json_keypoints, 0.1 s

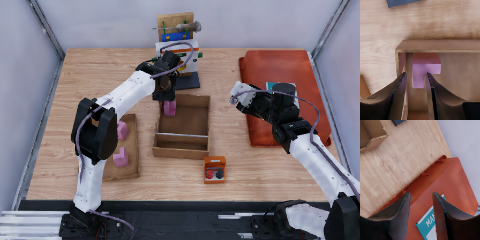R 370 -202 201, 79 45 -41, 60 -47 64, 31. L 441 81 92, 50 -4 -87, -6 -100 2, 27. Camera -164 10 947, 51 2 -86, 1 -100 -1
{"right": {"points": [274.7, -255.4, 250.8, 354.5, -189.5, 185.0, 385.3, -213.7, 218.0]}, "left": {"points": [381.5, 85.9, 196.1, 439.6, 57.2, 92.4, 442.5, 104.1, 91.7]}}

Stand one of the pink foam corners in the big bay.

{"right": {"points": [274.6, -255.4, 250.8, 354.4, -189.4, 184.8, 385.3, -213.8, 218.0]}, "left": {"points": [373.2, 71.8, 224.7, 439.0, 52.9, 123.4, 435.9, 99.5, 123.5]}}
